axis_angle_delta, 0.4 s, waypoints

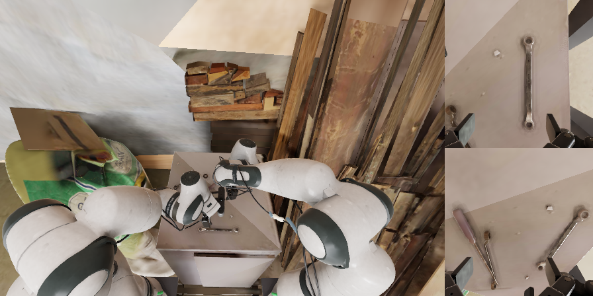R 424 -17 160, -12 24 -96, -90 -44 0, 89. L 317 42 133, 1 -19 -98, -100 2 -1, 89. Camera -61 11 1107, 63 -2 -78, 1 -100 3

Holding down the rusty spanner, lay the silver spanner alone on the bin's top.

right gripper: 8.9
left position: -0.5 0.3 0.3; rotation: 0.23 0.67 0.71 1.1; gripper: 8.9
